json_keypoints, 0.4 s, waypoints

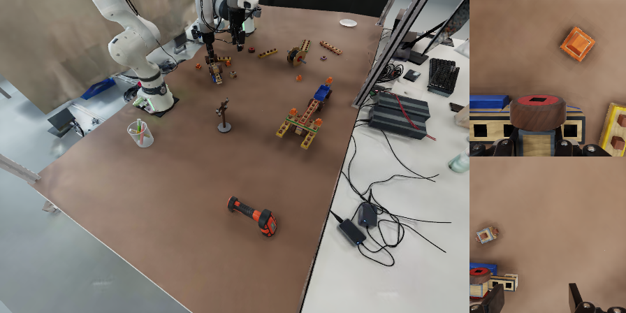R 325 -206 269, 0 0 -100, 78 -63 0, 68. L 62 -85 75, 1 2 -100, -71 70 1, 32. Camera 821 -1087 765, -29 48 -83, 87 49 -2
{"right": {"points": [325.4, -206.2, 388.6, 290.9, -178.4, 268.8, 358.8, -233.7, 268.4]}, "left": {"points": [61.2, -87.5, 195.1, 43.5, -67.2, 75.3, 80.5, -103.7, 74.9]}}

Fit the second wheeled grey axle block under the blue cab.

{"right": {"points": [325.4, -206.1, 388.7, 291.0, -178.3, 268.9, 358.8, -233.5, 268.6]}, "left": {"points": [59.7, -74.6, 176.9, 54.6, -67.8, 56.8, 69.0, -81.7, 57.1]}}
